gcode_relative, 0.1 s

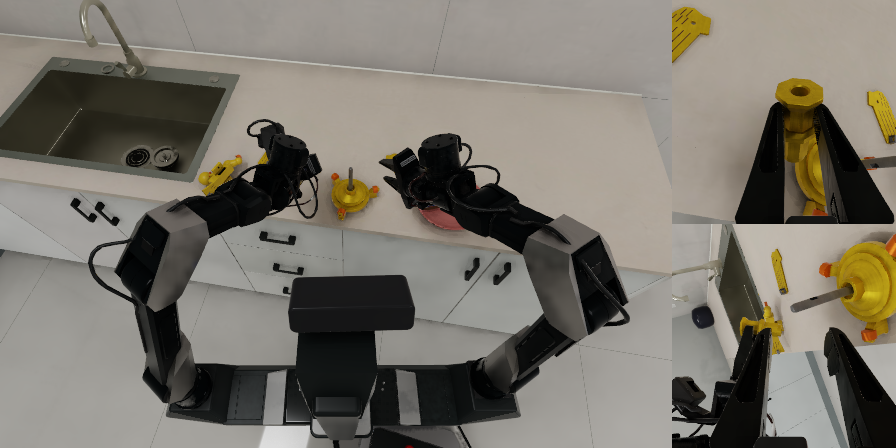R 374 -109 172, 71 49 -50, -41 -29 -86, 32. L 434 75 149, 86 -16 -48, 2 -93 36, 20. Camera -115 -7 798, 50 1 -87, -2 -100 -2

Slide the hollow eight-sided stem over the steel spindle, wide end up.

T1 G91 G1 X-0.2 Y0.3 Z0.0 A0.0 B0.0 C0.2 S30.4
T2 G91 G1 X-2.4 Y-11.2 Z4.2 A2.4 B-3.2 C-0.4 S0.0
